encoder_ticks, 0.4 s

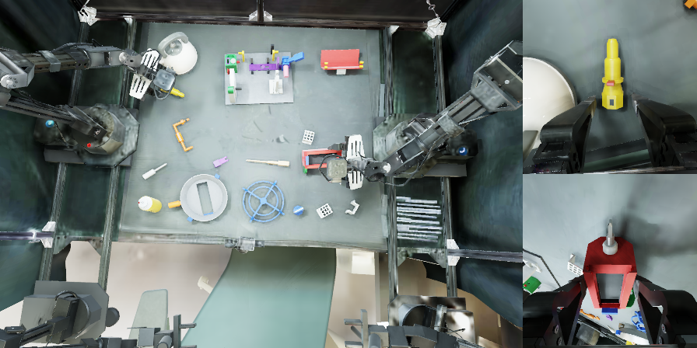R joints 43 -15 67 -61 41 80, -52 -234 48, 28 54 -79, -91 -11 -39, 52. L joints 55 -13 61 -20 30 92, 174 305 20, 6 -28 -96, -92 35 -16, 43. Camera -291 -28 1016, 18 0 -98, 4 -100 0
2539,1877,2806,1359,2520,2954,52,2668,1902,2746,1818,2391,3095,43

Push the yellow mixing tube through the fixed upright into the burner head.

2539,1877,2806,1359,2520,2954,11,2663,1899,2750,1825,2385,3086,0
